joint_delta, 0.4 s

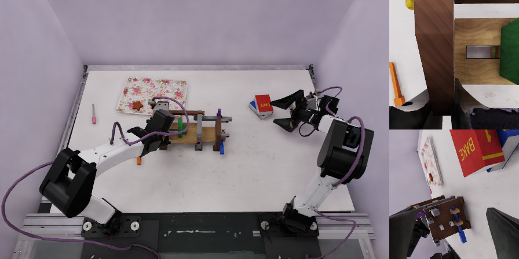R joints -21 106 59 -1 -54 46, 417 -306 111, 67 61 -43, -28 -32 -90, 85. L joints -35 85 49 -15 -24 -25, 320 147 85, 71 -1 -70, -2 -100 -1, 14. Camera -189 24 952, 53 -1 -85, 0 -100 0

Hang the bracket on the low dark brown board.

R471479589268626328501 L500500500500500500486
